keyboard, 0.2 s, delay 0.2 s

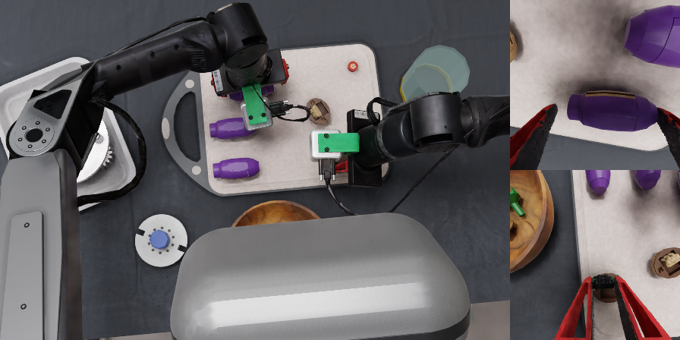R 130 967 182, -44 90 -1, -1 1 100, 20. L -4 1002 314, 7 100 2, -98 8 -20, 91. Camera 1038, 0 99 17, 100 0 0

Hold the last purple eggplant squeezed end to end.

R> a31 r7 s38 k1 q5 j5 x6 L> d1 r2 x55
